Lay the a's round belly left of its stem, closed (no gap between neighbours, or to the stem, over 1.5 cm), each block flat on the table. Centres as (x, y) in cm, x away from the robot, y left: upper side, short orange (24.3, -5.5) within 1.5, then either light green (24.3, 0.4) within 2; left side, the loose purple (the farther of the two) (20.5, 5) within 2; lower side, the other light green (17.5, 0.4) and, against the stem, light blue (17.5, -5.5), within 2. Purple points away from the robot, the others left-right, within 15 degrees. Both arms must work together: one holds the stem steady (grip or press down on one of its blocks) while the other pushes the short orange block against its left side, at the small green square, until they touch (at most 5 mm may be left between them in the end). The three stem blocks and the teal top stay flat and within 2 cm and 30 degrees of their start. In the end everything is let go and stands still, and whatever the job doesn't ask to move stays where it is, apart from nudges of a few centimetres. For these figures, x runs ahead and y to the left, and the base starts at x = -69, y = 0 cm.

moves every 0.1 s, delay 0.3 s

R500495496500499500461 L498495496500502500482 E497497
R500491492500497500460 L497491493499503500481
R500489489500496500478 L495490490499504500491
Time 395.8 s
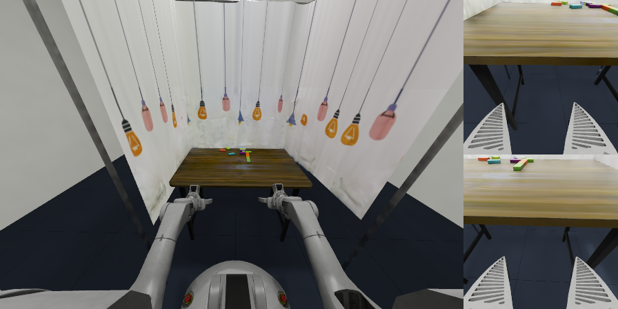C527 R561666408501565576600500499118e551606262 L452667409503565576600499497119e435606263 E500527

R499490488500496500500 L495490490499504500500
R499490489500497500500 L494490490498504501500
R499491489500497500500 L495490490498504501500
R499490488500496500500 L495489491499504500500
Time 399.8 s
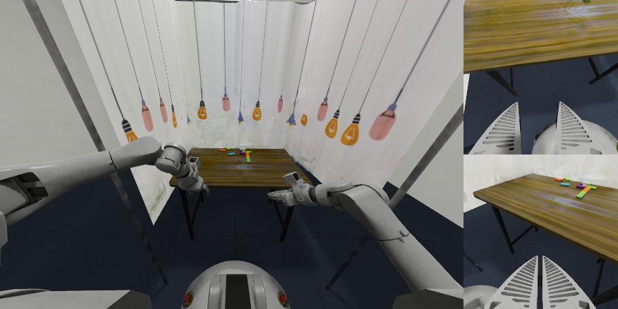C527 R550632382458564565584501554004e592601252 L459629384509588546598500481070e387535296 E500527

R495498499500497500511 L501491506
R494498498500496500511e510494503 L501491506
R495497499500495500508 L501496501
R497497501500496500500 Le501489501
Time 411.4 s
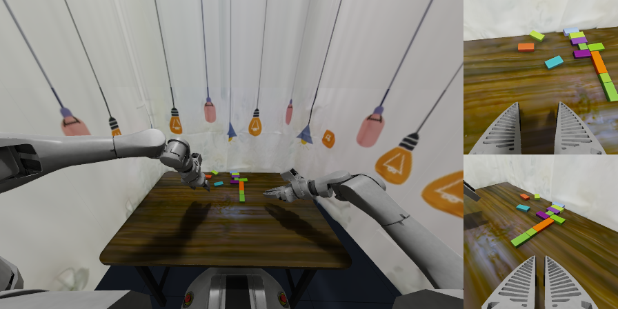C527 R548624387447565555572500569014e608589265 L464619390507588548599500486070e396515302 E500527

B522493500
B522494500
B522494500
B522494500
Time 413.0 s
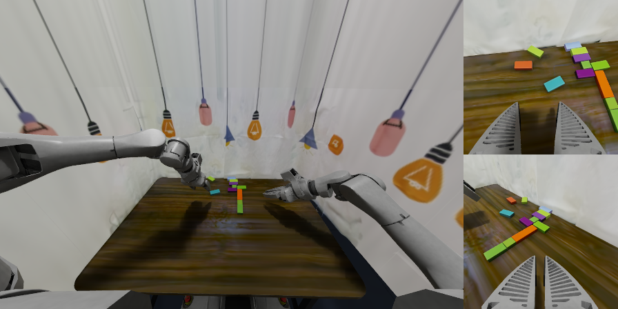C528 R549628388447565555572500569014e609593266 L465624391506588548599500486070e397519302 E500527

B521493500
B521493500
B521493500
B522494500
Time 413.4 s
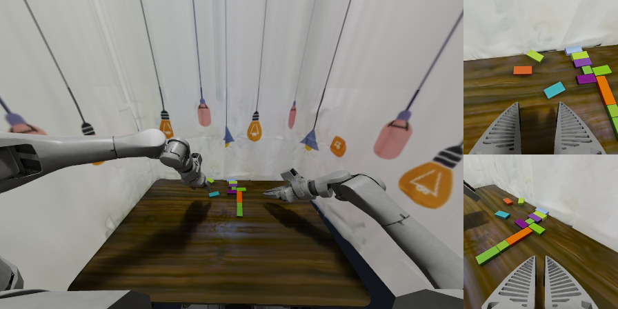C527 R545634386447565555572500569014e604599263 L461630389507588548599500486070e393525300 E500527

B522494500
B517495500
B512496500
B508496500
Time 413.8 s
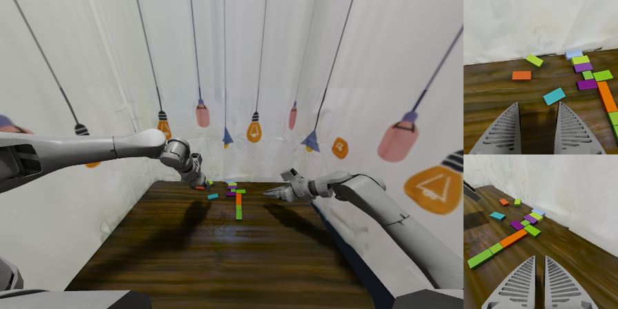C527 R544627383448565556573500568014e602592260 L460622387507588547599500485070e391518299 E500527

B504497500
hold
hold
hold
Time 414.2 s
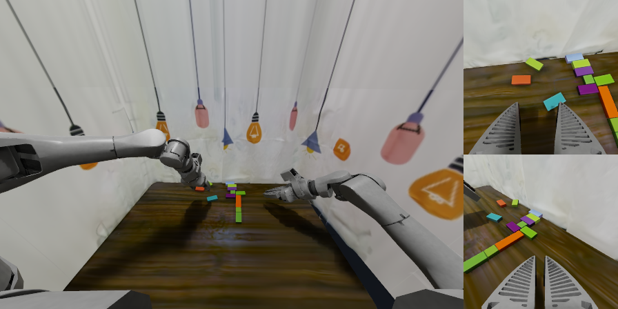C527 R545627384447565555572500569014e605592262 L460622387506588548599500486070e393518298 E500527

L498503505
L496506509501499500500
L495508511
L496509511501500499500
L496509512
L495510510501500500500e504496505
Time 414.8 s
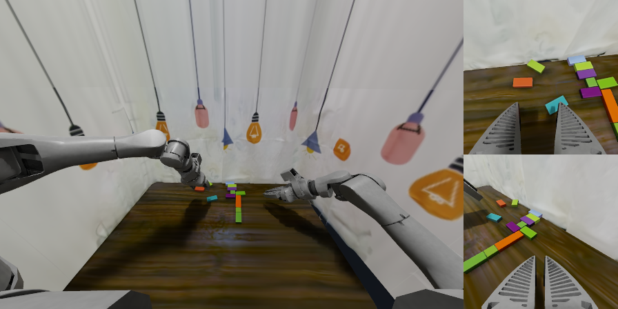C527 R545627384447565555572500569014e605592262 L459623389506587548599500487070e393518299 E500527

L495509510e505495505
L496501517503499500500
L496503515
L497507512502500499500
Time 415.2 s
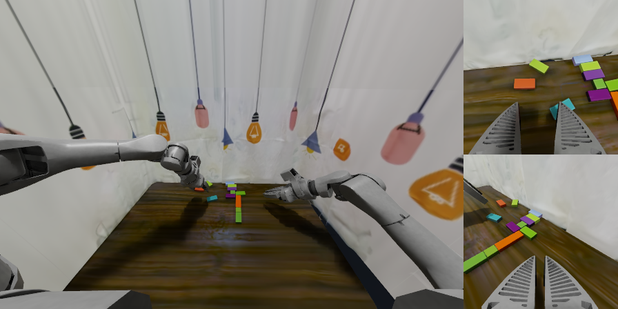C527 R545627384447565555572500569014e605592262 L457628394506587549599500487070e394519300 E500527

L496508512
L495509511501499500500
L495509510
L497508510501500500500
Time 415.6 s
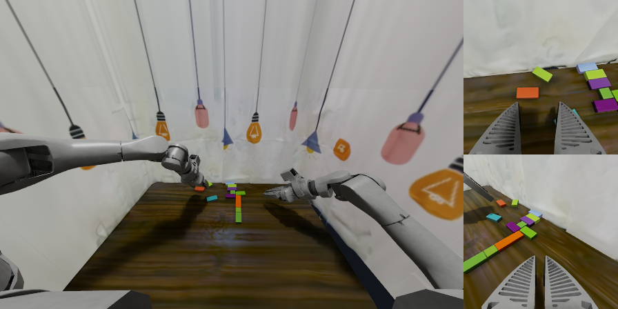C527 R545627384447565555572500569014e605592262 L455629399507585552599500488070e395519302 E500527

L497507509
L497506507501500500500
L497506507
L498506507501500500500
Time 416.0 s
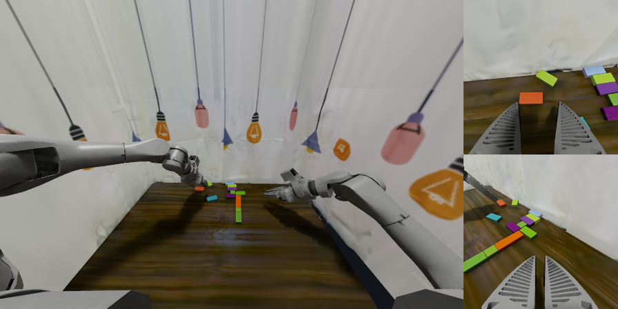C527 R545627384447565555572500569014e605592262 L453632404506584553599500488070e397521303 E500527

L498505506
L499505505501499499500
L498504505
L499504504e503498503
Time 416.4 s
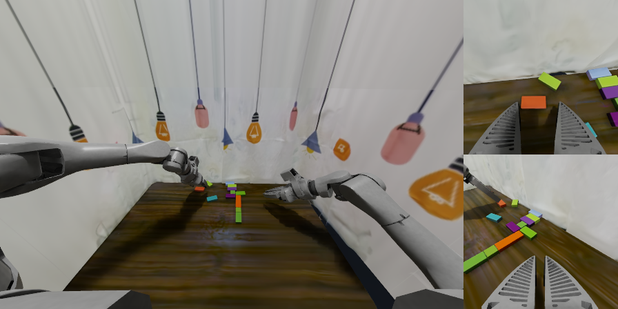C527 R545627384447565555572500569014e605592262 L452634406506584554599500489070e397521304 E500527

L499504504e504497503
L500499507
L500500506502500500500
L499502505
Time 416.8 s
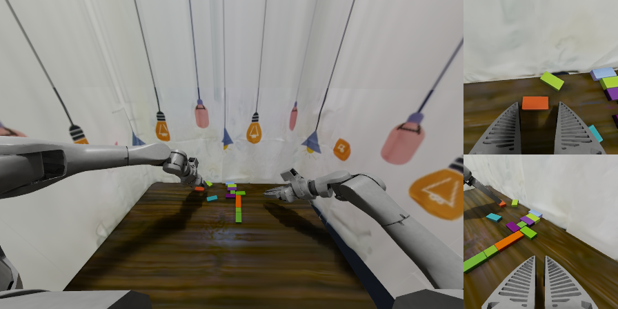C527 R545627384447565555572500569014e605592262 L451636407506584555599500489070e398522305 E500527

L499503503
L498503504
L499504504
L499504503
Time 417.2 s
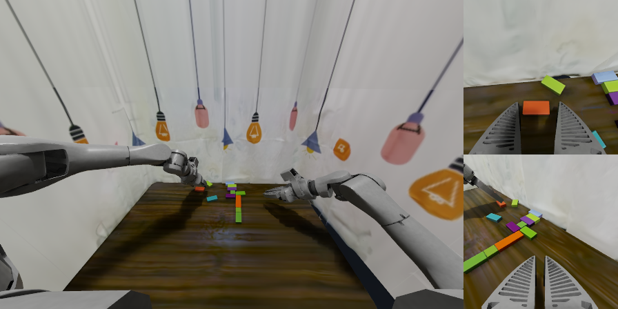C527 R545627384447565555572500569014e605592262 L451636410506583556599500490070e399522305 E500527

L499504502
L499504503
L500504501
L500503499
